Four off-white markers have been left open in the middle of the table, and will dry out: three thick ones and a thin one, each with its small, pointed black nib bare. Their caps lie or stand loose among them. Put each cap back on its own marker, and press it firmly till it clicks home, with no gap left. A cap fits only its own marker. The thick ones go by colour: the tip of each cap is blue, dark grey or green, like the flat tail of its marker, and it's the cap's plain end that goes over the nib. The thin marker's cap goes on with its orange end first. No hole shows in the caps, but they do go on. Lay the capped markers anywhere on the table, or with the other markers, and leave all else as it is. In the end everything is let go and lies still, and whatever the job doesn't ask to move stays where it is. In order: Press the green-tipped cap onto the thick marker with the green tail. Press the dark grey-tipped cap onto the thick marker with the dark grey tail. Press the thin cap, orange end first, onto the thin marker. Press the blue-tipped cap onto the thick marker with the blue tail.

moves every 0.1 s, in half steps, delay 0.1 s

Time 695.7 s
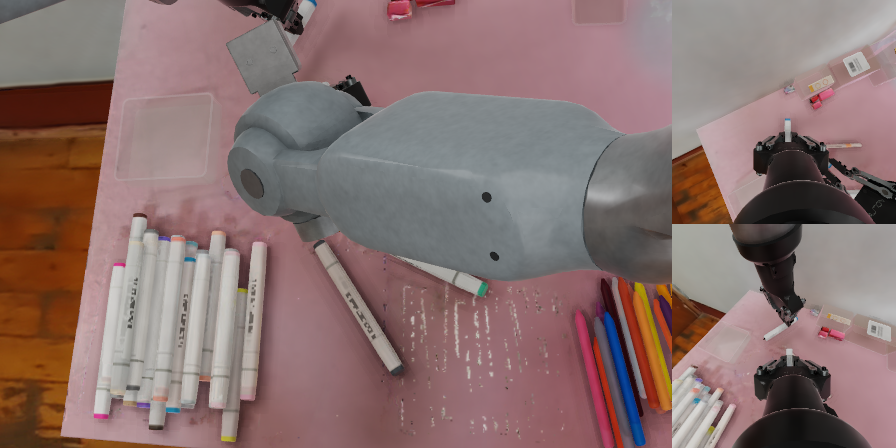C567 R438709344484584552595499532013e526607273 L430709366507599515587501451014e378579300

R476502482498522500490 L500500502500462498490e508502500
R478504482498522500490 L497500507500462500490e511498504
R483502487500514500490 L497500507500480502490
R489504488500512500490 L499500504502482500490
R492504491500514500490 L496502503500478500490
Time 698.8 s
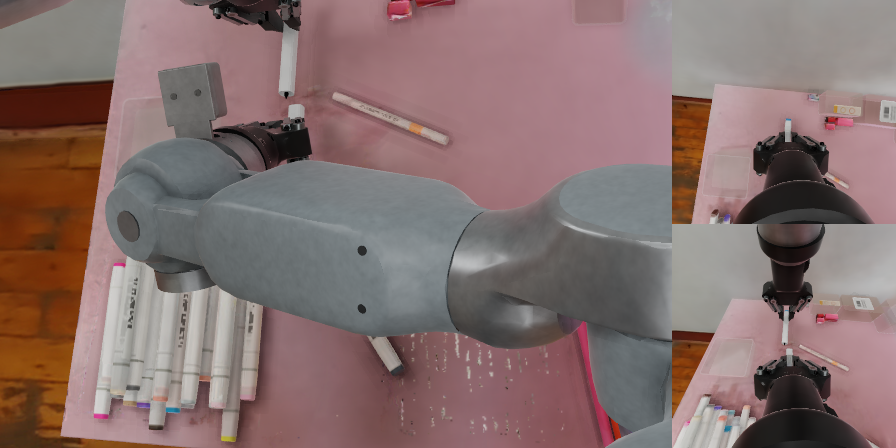C567 R431709339502584554600498499013e510617268 L428710367498599516600502501014e381582300

R484500489 L511496506
R484500489 L509496506
R484500489 L509496506
R484500489 L509494504
R484502489 L511496504
R484502489 L509496506
R482500489 L509494506
R482500489 L509496504
R482500489 L509496504
R482500489 L509494504
R484500489 L509494504
R484500489 L509496504
R484500489 L509496504
R491500486 L502494508
R497500484 L498494511
R499502484 L496496511502502498490
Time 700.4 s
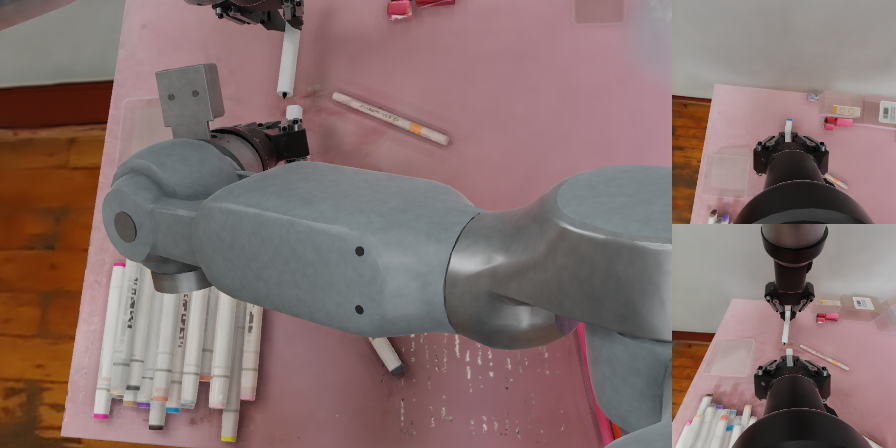C567 R430709338501584554600499499013e510618268 L429709367499599517600501502014e382582300

R511502494 L487500509
R520504498 L481504508
R515502501 L484504503
R512502508 L491504496
R511502512 L492504489
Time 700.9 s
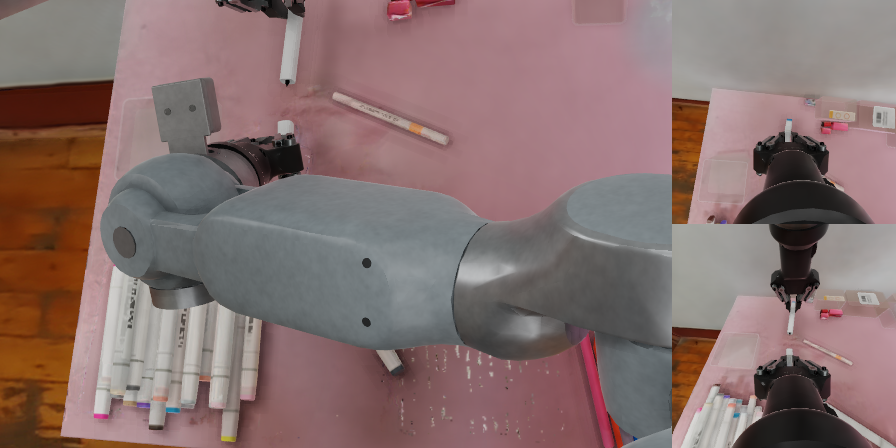C567 R428709335499585553600501501013e511618267 L430708370501598518600499501014e382582300

R509500516 L491504487
R509498514 L490504492
R511498512 L489504496
R510500508 L487504498
R510500508 L487504498
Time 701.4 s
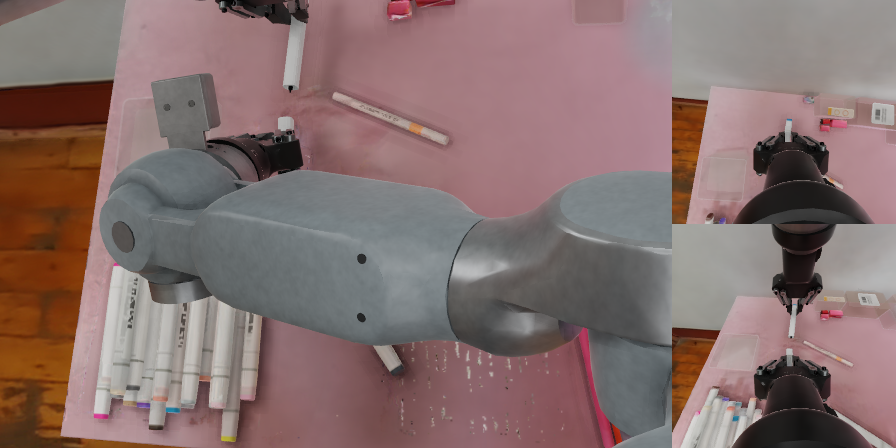C567 R428710336500585553600500501013e510618267 L431709368501598518600499501014e381582300

R512500508 L487502498
R512500508 L487502498
R509500506 L489502498
R509500504 L494502499
R507500503
R504500501
R500498502
